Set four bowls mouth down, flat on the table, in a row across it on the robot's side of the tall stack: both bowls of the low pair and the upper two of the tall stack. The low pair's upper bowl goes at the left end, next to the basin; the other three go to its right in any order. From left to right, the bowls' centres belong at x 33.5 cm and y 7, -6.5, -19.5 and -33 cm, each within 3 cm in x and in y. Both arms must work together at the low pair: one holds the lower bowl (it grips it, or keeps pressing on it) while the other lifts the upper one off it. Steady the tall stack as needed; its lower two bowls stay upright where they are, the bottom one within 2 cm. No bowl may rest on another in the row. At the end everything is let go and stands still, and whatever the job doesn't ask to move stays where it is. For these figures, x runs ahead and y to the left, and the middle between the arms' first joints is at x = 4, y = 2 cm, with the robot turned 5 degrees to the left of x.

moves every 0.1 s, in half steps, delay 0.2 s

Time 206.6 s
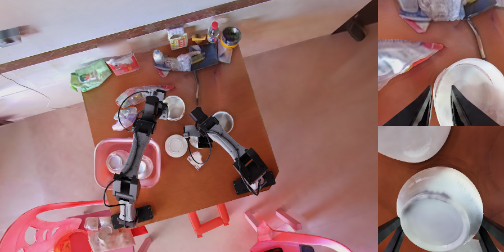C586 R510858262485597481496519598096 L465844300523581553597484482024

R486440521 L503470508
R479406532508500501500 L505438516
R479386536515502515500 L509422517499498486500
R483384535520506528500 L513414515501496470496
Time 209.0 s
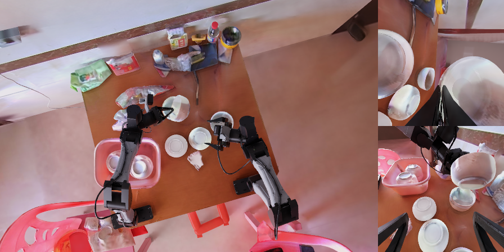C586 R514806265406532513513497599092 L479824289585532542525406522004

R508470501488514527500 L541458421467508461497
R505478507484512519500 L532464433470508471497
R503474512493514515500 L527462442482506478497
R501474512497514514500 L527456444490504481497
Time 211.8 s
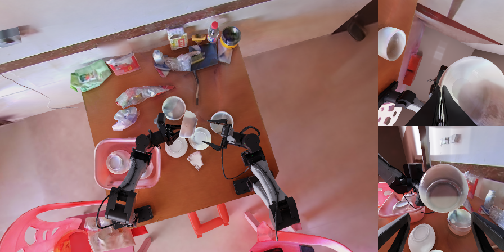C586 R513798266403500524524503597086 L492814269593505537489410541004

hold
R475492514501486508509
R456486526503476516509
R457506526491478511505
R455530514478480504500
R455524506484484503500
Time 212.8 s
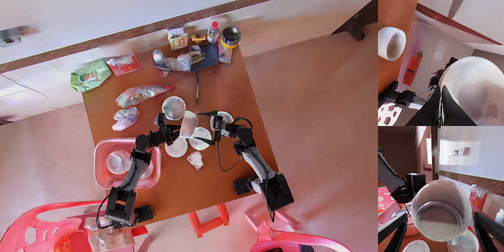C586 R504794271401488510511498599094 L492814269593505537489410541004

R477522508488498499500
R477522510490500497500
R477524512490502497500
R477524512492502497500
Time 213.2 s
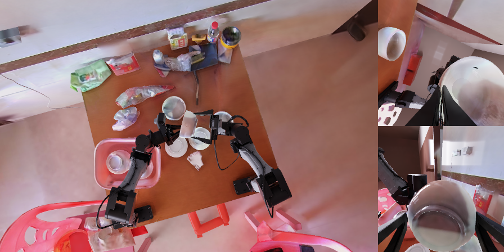C586 R501795271401487507507499600094 L492814269593505537489410541004

R479528512492502497500
R483528509492502497500
R488524505492502497500
R490522503492500497500
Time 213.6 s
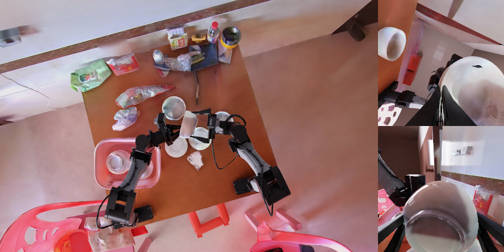C586 R498795272401487508508500600094 L492814269593505537489410541004

R490522503492500497500
R490522503492500497500
R492522503492500497500
R494520501492500497500
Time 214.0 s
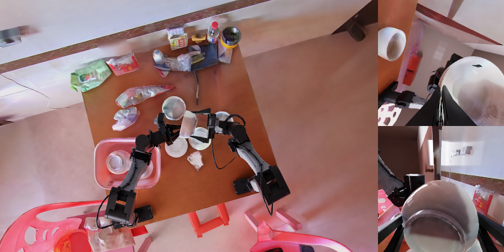C586 R498795273401487508508500600095 L492814269593505537489410541004

R496518500494500497500 L502500496
R498516500494500497500 L504500496
R498514500 L504498496
R498512498 L504496496
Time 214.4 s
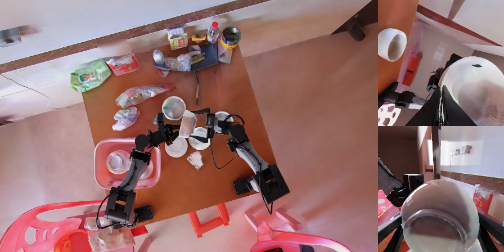C586 R497796273401487509509501600095 L491815269592506538488410542004

R500512498 L506496497
R500510498 L506496497
R500510498 L506496497
R500510498 L504496496
R500510498 L504496496
R500510498 L504496496
R500510498 L504496496
R500508498 L504496496
R500506498 L504496496
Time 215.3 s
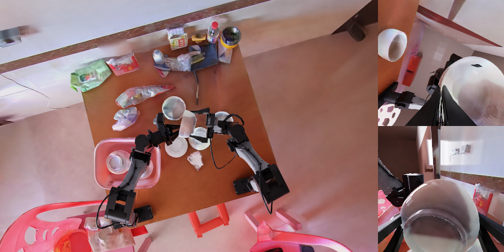C586 R497796273401487509509502600095 L491815269592506538488410542004

R500506498 L504496496
R500504498 L504496496
R500506498 L504496496
R500506498 L504496498
R500506498 L504496498
R500506498 L504496498
R500506498 L504496498
R500504498 L502496498
R500504498 L502496498
R500504498 L502496498
R500504498500498498460 L502496498
R500504498500498498460 L502496498
R500502498500498498460 L502496498
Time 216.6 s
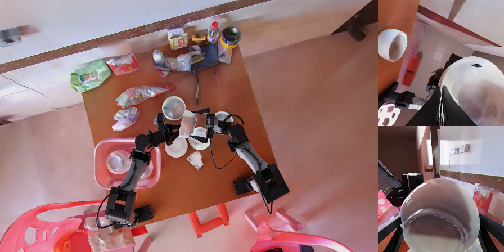C586 R497797273401487509509502600095 L491815269592506538488410542004

R500502498500498498460 L502496498
R500502498500498498460 L502496498
L502496498
L502496498
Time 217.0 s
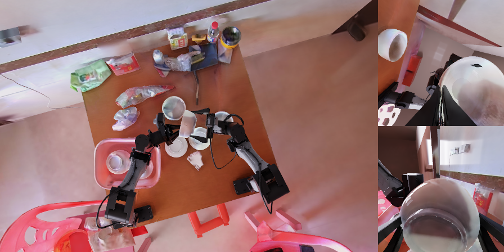C586 R497797273401487510509502600095 L491815269592506538488410542004

L502496498
L502496498
L502496498
L502496498
L502496498
L502496498
L502496498
L502496498
L502496498
L502496498
L502496498
L502496498502500500529
L502496498502502500529
L498500502500498500518
R506476499512500505490 L474504520496488502500
R506476501512502505490 L474504522496488502500
R506476501510502505490 L478504520496490502500
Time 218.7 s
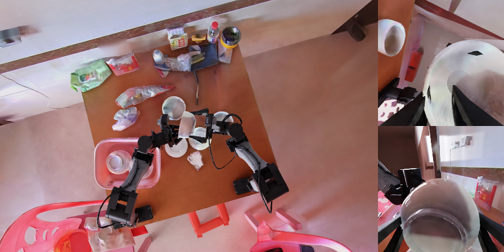C586 R496801273401491509508508599095 L495814266594505533491409540032

R532478497505502492490 L454504526496490500507
R559482493498504480490 L429504530498490500507
R577478489498506474490 L422496537509494513500
R580472483504502472461 L428490542518498524500
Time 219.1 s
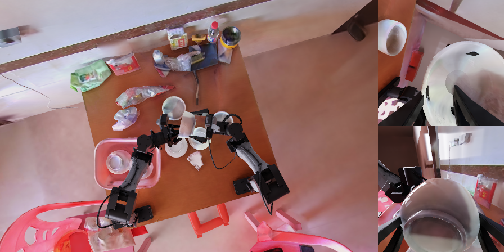C586 R498802273401496511510512599094 L493814266595505532491409541037

R576472483508496473461 L465482533533506533500
R577450495522496476461 L503486514545516538500
R578440503530494479490 L525504510547518540500
R578446505532492479490 L537518511549520540500
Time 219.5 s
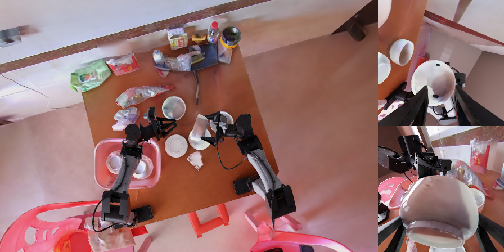C586 R512811271404523513520531593093 L482813274592517535501408540039

R554446507537490487490 L535522509540516530500
R551454511537490487490 L541540516533512531500
R559472509524492484490 L544564520523510534500
R555480517521494486490 L542570520517508532500
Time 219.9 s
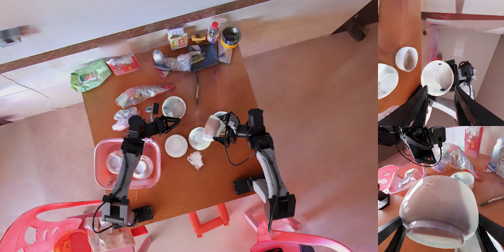C586 R524811270409539512525529592093 L486809276592525531520404518039

R558488523522494482490 L546572520521508534500
R564494522516496477490 L548574522521506536500
R558492523518498481490 L544572522517506532500
R562500526518498478490 L548578520517506534500
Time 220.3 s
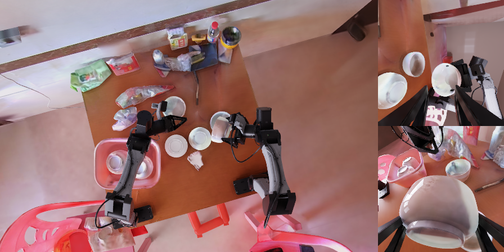C586 R534814269414550509527530591093 L492812278589535530535406504039

R568508520510498475490 L550584523517506538500
R560506521508498479490 L547582518513506535500
R564512524508500477490 L549584518517506538500
R566516522504500472490 L548586520519506540500
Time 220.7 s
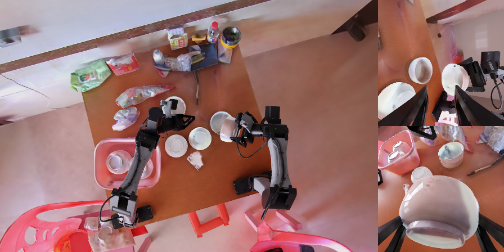C586 R544819270422561508531528591093 L500816280585544530548413491039

R559510519504502476490 L543584518515504535500
R560518521500502474490 L545590516515506537500
R566524520497504472490 L545596518516506542500
R555516519498504478490 L535588515513504535500
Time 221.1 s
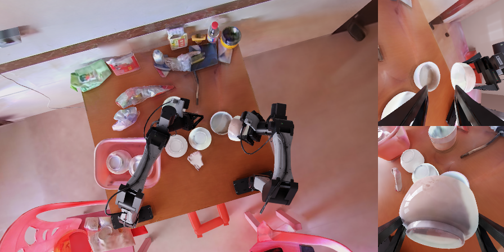C586 R553825271431572506535526590093 L508820283579552533560423478039

R555522517496504474490 L537594513515506539500
R557526519495506469490 L539596514516506544500
R560536521491508463490 L543602516522508548500
R560542523490510459490 L543608512523510552500
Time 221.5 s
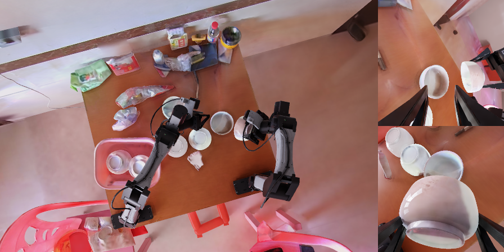C586 R561832272442582502539526588093 L514825285572560536570436467039

R552548525490512459490 L535610513525510554500
R546554522488512457490 L525608514527508555500
R527558514489512465490 L517614514522506550500
R515558507489512471490 L511616511516504544500
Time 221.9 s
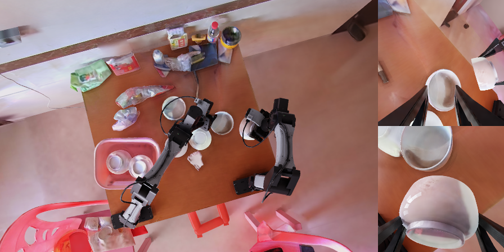C586 R569842274460592497546523586093 L522831287561567542578458453039

R508554499488512479490 L507614507509502537500
R504542496491510485490 L504604504505500531500
R504530498495508490490 L502594502500500522500
R504520498497506494490 L500586500499500516500
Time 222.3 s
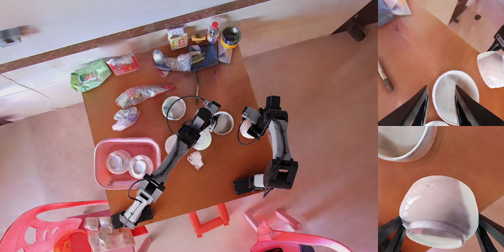C586 R571852276474596493551520584093 L525840289552571547581477446039

R504522496496506496490 L500582498495498512500
R506524497 L499586494493498511500
R507526495 L497596488489498511500
R507528493 L495602486489498513500
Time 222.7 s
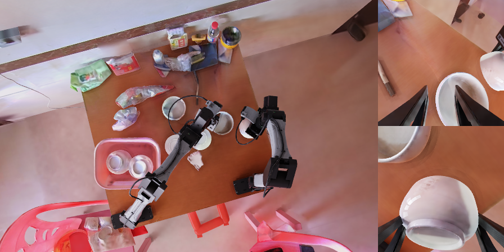C586 R571853276476597494554519582093 L526842291550570551581481445039

R507530493 L494610481487498515500
R507528491494502497490 L492614479485498515500
R509524491494502497490 L490614477482498517500
R507520489492502497490 L490608475482498517500
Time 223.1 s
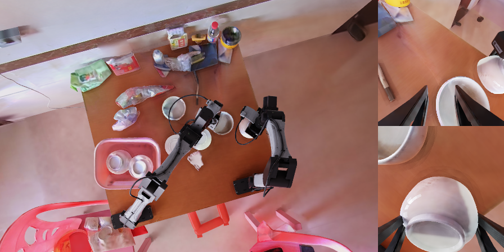C586 R570855277476597495554518582092 L527842292551568553581482445039

R507518489492502497490 L490602475483498515500
R507518489492502497490 L490598477485498515500
R507518489492502497490 L490598475485498515500
R507516489494502497490 L492586479487498513500
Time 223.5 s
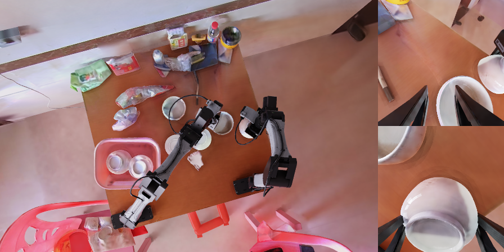C586 R570856277476597495554517582092 L527844292551569552581482445039

R505510490 L495552488491500507500
R503504494 L498514498
R503504494 L500494502
R501504494 L500492502
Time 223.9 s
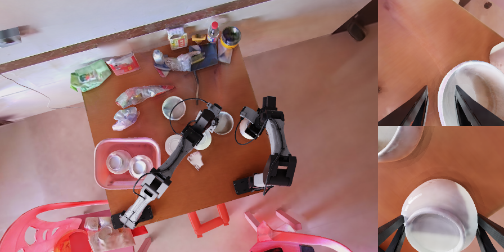C586 R571857276476597494554518582091 L526856289546575547583483446039

R501504494 L500492502
R501504494 L500492502
R501504494 L500492502
R501504494 L500492502
R501504494 L500492502
R501504494 L500492502
R501504494 L500492502
R501504494 L500492502
R501504494496500500514 L500492502500498500461
R501504494496500500507 L500492502500498500461
R502504496498500500506 L500492504502498500487
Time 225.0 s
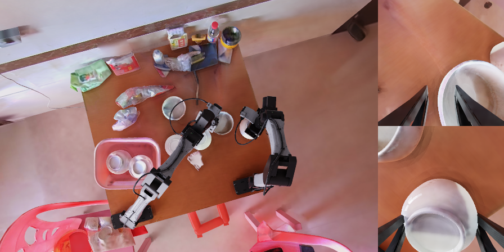C586 R571857276476597494554518582091 L526856289546575547583483446026

R499492506 L498496504502498500493
R499488508 L496496504502498502493
R499488508 L498496502502500502493
R499478516 L498466502
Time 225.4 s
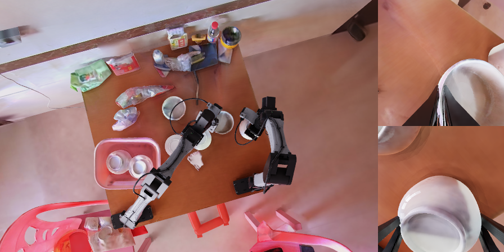C586 R571859275478597491554520582097 L526856289547575547582482446007

R498470524 L498436504
R498466526 L501426506
R499436536508500503500 L505414509500496482494
R497408536508500503500 L511398509493494465494
R497394538513500507500 L516396503488492455494
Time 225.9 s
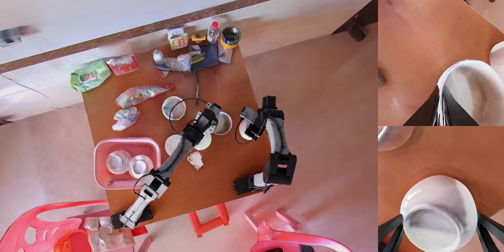C586 R571857275478597489554522581097 L524854287542579544584485448007

R495390534521500512500 L514386505488492449494
R492388525523498516500 L514384505488492449494
R486382521530496525500 L511394493485492448494
R478380518535494533500 L507412485479492448494
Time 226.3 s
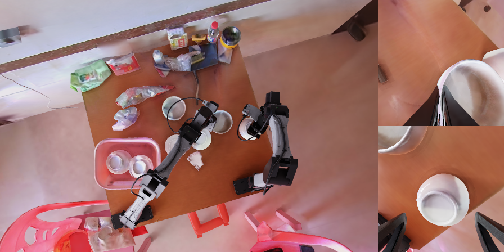C586 R572845276475596487554525580097 L523849288548577542585472455007

R479402514532494529500 L508430481480496456494
R469402511535492535500 L502430478476496454494
R461398505537492539500 L498422478475494448494
R467412507531494531500 L502424480482498456494
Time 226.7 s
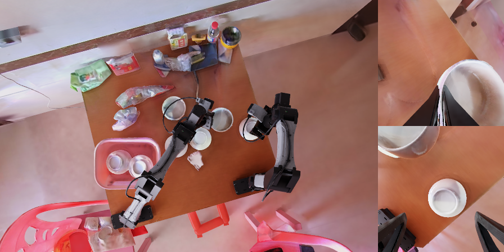C586 R571831276463593495551525582097 L523843288558571540581453464007

R457408506537494533500 L498418478480496454494
R450408500537492539500 L496416474478496450494
R437404490538492546500 L489418467473494443494
R427408487538492550500 L481416468469494441494
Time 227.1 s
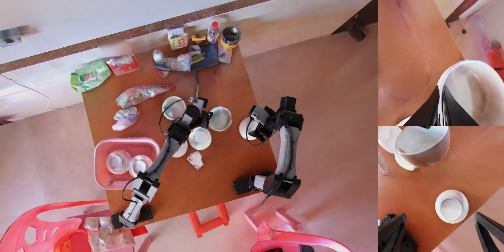C586 R566822275449586504546524585097 L521839287567563538573437474007

R413418480536492551500 L475418464467494443494
R408426478533492553500 L475422462465496443494
R401432479533492553500 L474424457467498443494
R396434477529492553500 L472426455465498445494
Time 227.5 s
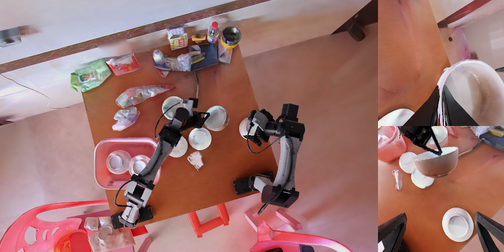C586 R558812272432572515540519590097 L517834286578550538558419489007

R422446477516494542500 L481438460472502457494
R422450473510496543494 L479440460473502459494
R416456478514496545494 L473438459476502456494
R428462472505496539500 L477444462477502462494
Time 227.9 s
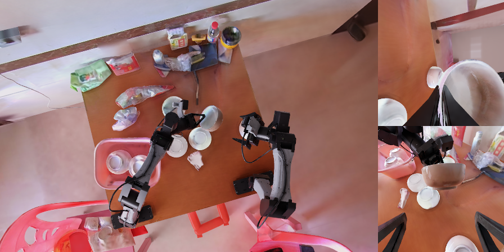C586 R545806270419554523534510594096 L512829283585537538538408504007

R425462463496494542500 L469444463475502462494
R418466473502494542500 L464442459474500457494
R435474468493494536500 L471448461479504466494
R439482464481494536494 L467450461475502466494
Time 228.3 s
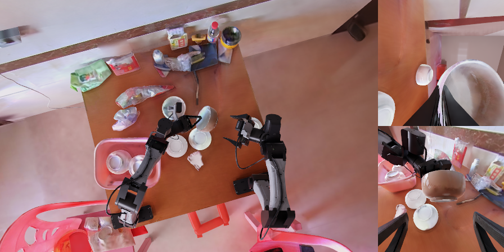C586 R534802270411535529530499595092 L508825280588525540521403514006

R440484477491494535494 L465450461479502464494
R444490475487494531500 L467454461479502466494
R456496480482496522500 L465460465480504472494
R465494491486500517500 L469462465484504476494
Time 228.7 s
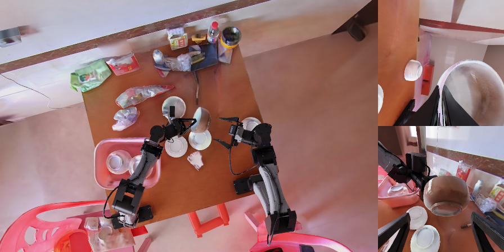C586 R524799268405516526526496597087 L503822277589514543504403524006

R470496497491500515500 L471460465490506481494
R476502502491502511500 L477460468493506483494
R480504504491502509500 L481460470499508486494
R480500502495502508500 L482464472499508488494
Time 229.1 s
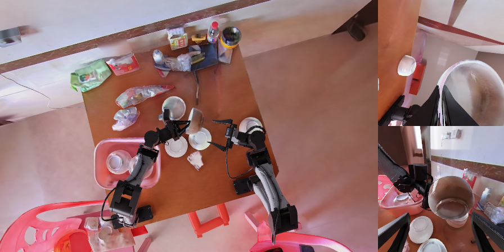C586 R518798265403506523523500597087 L498820274589509544493406533006

R482498502495502508500 L482468472499508490494
R482498502497502508500 L482466472501506490494
R482498502497502506500 L484464473503506490494
R486500503 L488466475503506492494
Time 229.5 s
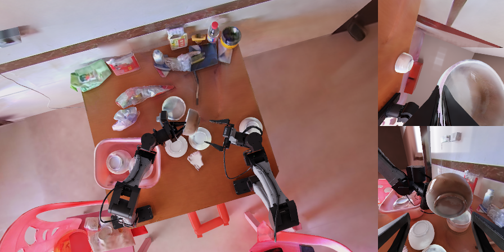C586 R515798266403502523523501597087 L495819273589506545489407536006

R492496503 L494470477505508492494
R496494502 L496470480507508495494
R496494500 L498474482506508497494
R496494500 L498476482504508496494
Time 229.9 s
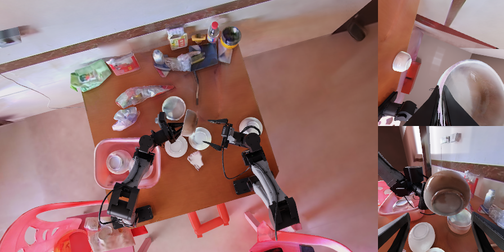C586 R514799266403501523523503597087 L494818272589505545486408537006

R496494500 L498476482504508496494
R496494500 L497478484504506496494
R498496500 L499484488504504498494
R498496500 L501494494
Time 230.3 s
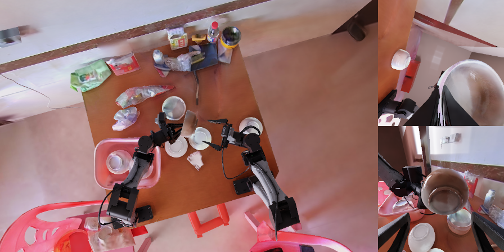C586 R514799266403501523523503597087 L493816271590503544486408536006

R500496500
hold
hold
hold
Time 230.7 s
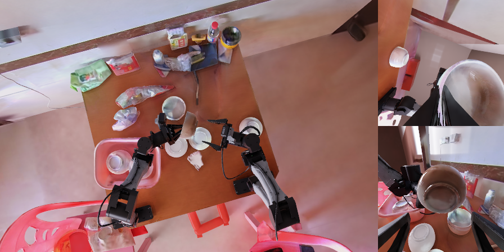C586 R513799266403501524524503597087 L493814270591502542486408535006

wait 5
R483494509503492512509
R466492517506484521509
R450516520494478524505
R448528515484476521500
R461522509481480512500
R467514509482488504500
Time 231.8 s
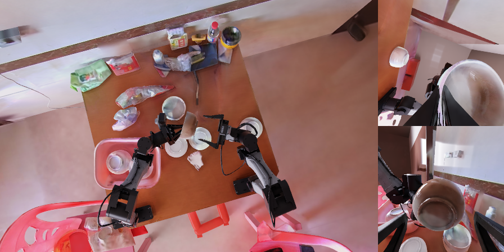C586 R509795269403485517518494598095 L493814270591502542486408535006

R467496509492494503500
R467492511
R473494516
R478496518
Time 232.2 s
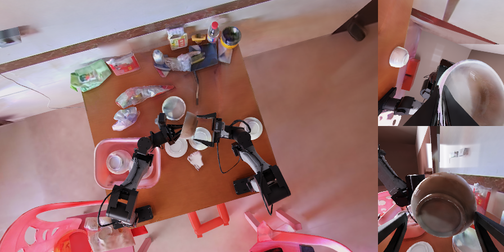C586 R503799269402483511510502599095 L493814270591502542486408535006

R480494516
R480496516
R479496514
R477498514
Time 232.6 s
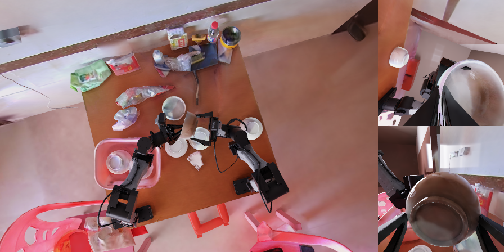C586 R500799270402483511510503599095 L493814270591502542486407535006

R481498510
R485498509
R490498505
R490496505
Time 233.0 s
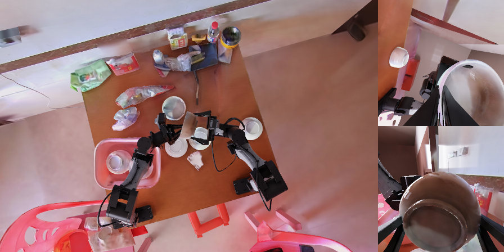C586 R499799271402483512511504599095 L493814270591502542486407535006

R491496505
R491496505
R492496503
R494498503
R496498502
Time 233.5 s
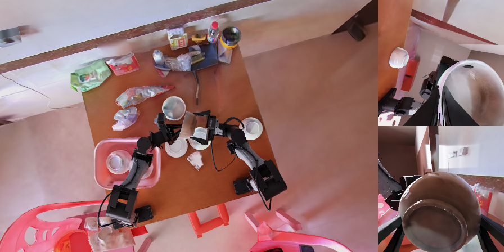C586 R498799272402482512511504599095 L492814270590502543485407535006

hold
L504500498
L504500498
L504500498
R500498500502500500460
R500498500502500500460
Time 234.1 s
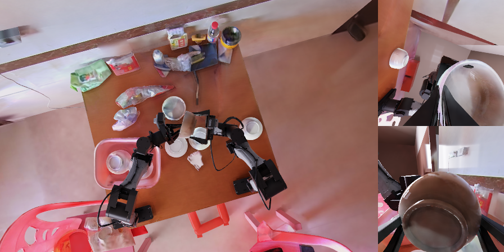C586 R497799272402483512511503599095 L492814270590502543485407535006

R500498500502500500460
R500498500502500500460
R500498500502500500460
hold
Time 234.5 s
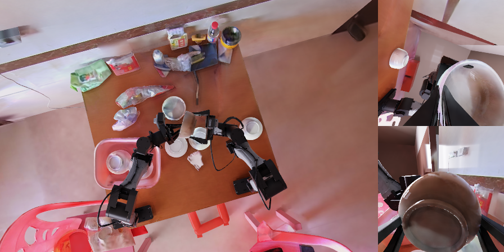C586 R497799272402483511511503599095 L492814270590502543485407535006

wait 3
L502500498500502500527
L502500498500502500527
L500500500500500500517
R506500503 L489500507
R506500503494500499490 L487500509
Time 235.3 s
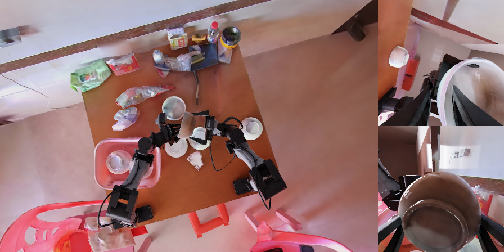C586 R497799272402482511511500599095 L494814269591502542486407535032

R506500503 L489500507
R530502497491500485490 L473500512500498500506
R555500489487500471490 L454500516500498500506
R570482478497500466490 L432494522
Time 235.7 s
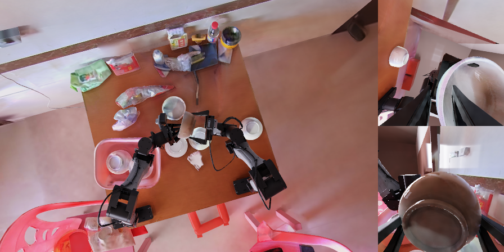C586 R497801272402485511511504599095 L494814269591502542486407535033

R569474470511494467490 L415484529
R541476473520488480490 L436482524
R540474479524488478490 L449476513
R548484480515488471490 L447472513504506498500
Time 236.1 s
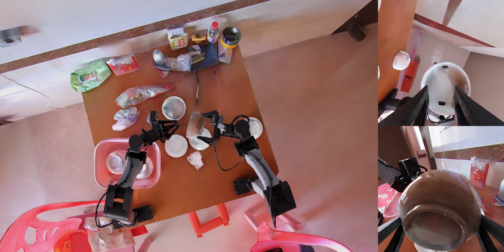C586 R506805272402511515517519597094 L482815274589503545485408536037

R562488481517488465490 L443472513504506498500
R562482485525486466490 L444474515
R559488489527482466490 L471484505500506500500
R558500497525484464490 L490492501500506500500
